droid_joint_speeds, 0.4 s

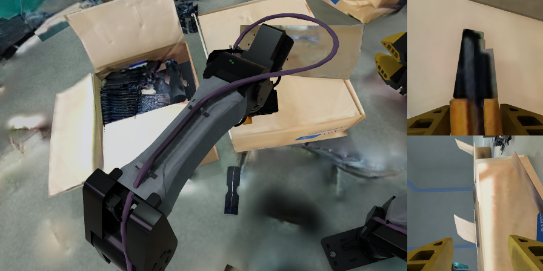R joints -49 104 33 63 -72 81, 347 -383 159, 91 40 -4, -2 -5 -100, 46. L joints -48 112 99 -57 -15 -32, 333 -79 153, 41 -8 -91, -23 -97 -2, 40. Camera 12 -3 720, 44 6 -90, -25 -95 -19

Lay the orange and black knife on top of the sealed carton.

[0.00, 0.00, 0.00, 0.00, 0.00, 0.00, 0.51, 0.00, 0.00, 0.00, 0.00, 0.00, 0.00, 1.00]
